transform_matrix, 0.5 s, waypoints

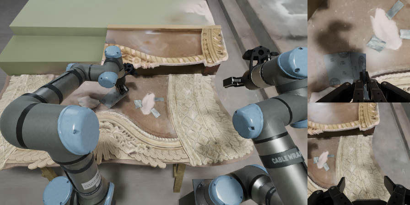R 370 -384 423, 48 1 -88, 0 -100 -1, 88. L 548 144 132, 0 0 -100, -73 -68 0, 9. Camera -83 -32 984, 55 -2 -84, -1 -100 2
right matrix: 0.880 0.002 0.476 0.370 -0.004 -1.000 0.012 -0.384 0.476 -0.012 -0.880 0.423; gripper: 0.088
left matrix: 0.679 -0.734 -0.005 0.548 -0.734 -0.679 0.000 0.144 -0.003 0.004 -1.000 0.132; gripper: 0.009

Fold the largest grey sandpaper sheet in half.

left matrix: 0.671 -0.741 -0.003 0.609 -0.741 -0.671 0.001 0.189 -0.003 0.001 -1.000 0.132; gripper: 0.000
